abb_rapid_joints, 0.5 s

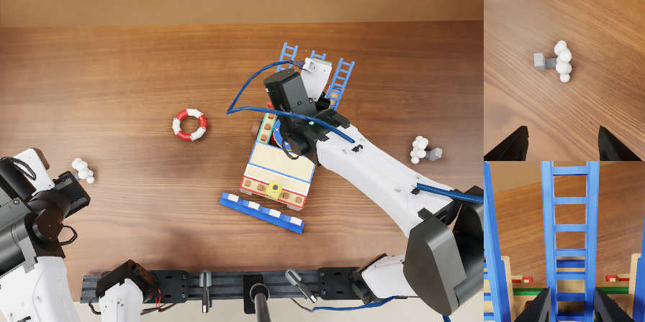R joints 31 96 65 -17 39 36, 420 -126 169, 76 -28 -59, -35 -94 0, 30. L joints 33 49 47 -53 0 1, 195 377 191, 48 30 -82, 53 -85 0, 45. Camera 61 29 780, 30 -1 -95, -2 -100 0
T_ROB_R: MoveAbsJ [30.5,96.4,64.8,-17.3,38.5,36.0], vmax, fine, tool0;
T_ROB_R: g_MoveTo 30.5;
T_ROB_L: MoveAbsJ [32.6,48.7,46.7,-53.1,-0.3,1.0], vmax, fine, tool0;
T_ROB_L: g_MoveTo 45.3;

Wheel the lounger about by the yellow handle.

T_ROB_R: MoveAbsJ [31.7,95.3,62.4,-15.5,40.9,36.4], vmax, fine, tool0;
T_ROB_R: g_MoveTo 43.1;
T_ROB_L: g_MoveTo 46.2;
